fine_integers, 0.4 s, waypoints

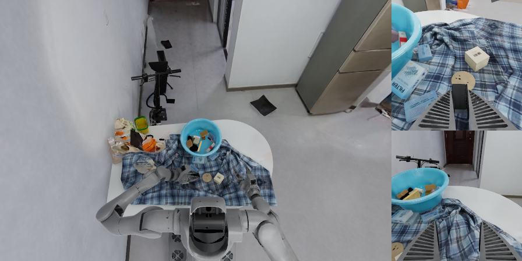R 384 -249 175, 88 16 -44, 17 -98 0, 77. L 378 48 80, 25 -65 -71, -93 -38 1, 25. Camera -160 44 1444, 56 0 -83, 0 -100 0
38362,-24876,17537,-25801,-2253,-16044,7672,37839,4792,8028,21311,-14280,8604,2497

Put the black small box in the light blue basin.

38369,-24863,17550,-25796,-2277,-16036,7750,44354,4816,14614,20890,-12278,10943,2191
